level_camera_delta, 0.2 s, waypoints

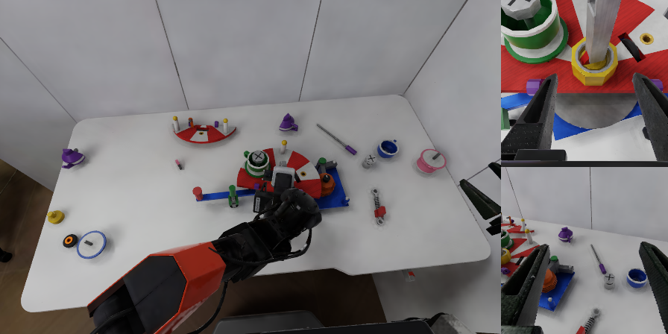R 408 398 215, -44 0 90, 90 1 44, 70. L 70 567 270, 13 50 85, 99 0 -16, 59. Camera 688, 0 86 51, 100 0 0

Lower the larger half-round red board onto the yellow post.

R500500500500500500501 L503517524499500500499
